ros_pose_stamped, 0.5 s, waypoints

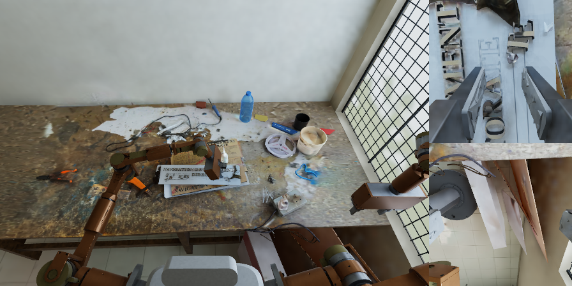R 196 -532 333, -1 2 -100, -1 -100 -2, 84. L 511 -56 54, -6 -36 -93, -100 9 3, 24. Camera -85 -40 1053, 63 1 -78, 0 -100 -2
right_pose: {position: {x: 0.1960, y: -0.5317, z: 0.3329}, orientation: {x: -1.000, y: 0.005, z: 0.007, w: 0.010}}
right_gripper: {position: 0.0836}
left_pose: {position: {x: 0.5111, y: -0.0564, z: 0.0542}, orientation: {x: 0.665, y: -0.724, z: 0.114, w: 0.146}}
left_gripper: {position: 0.0239}

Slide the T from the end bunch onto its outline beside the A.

right_pose: {position: {x: 0.1961, y: -0.5316, z: 0.3331}, orientation: {x: -1.000, y: 0.005, z: 0.007, w: 0.010}}
left_pose: {position: {x: 0.4956, y: -0.0847, z: 0.0450}, orientation: {x: 0.609, y: -0.748, z: 0.156, w: 0.213}}
left_gripper: {position: 0.0237}
